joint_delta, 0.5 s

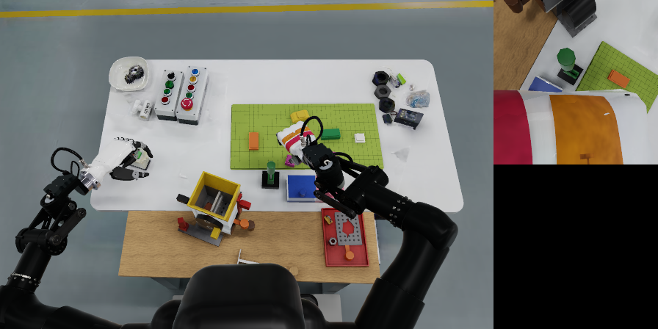R joints 91 -32 -12 83 -73 9 -20, 512 -115 196, -7 38 -92, 87 48 13, 48, tips -72 105 182, -80 179 201, -69 120 145, -87 120 134, -108 124 127. L joints -32 59 -51 -82 80 -13 -16, 453 263 227, -6 -83 -56, 99 -12 6, 45, tips -1 135 172, 3 202 183, 17 144 132, 32 153 122, 53 161 116. Camera 19 -29 1207, 41 2 -91, 2 -100 -2

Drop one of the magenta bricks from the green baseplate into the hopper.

R424517483413506451477506t500501500 L500500500500500500500505t500500500i500500500r500500500
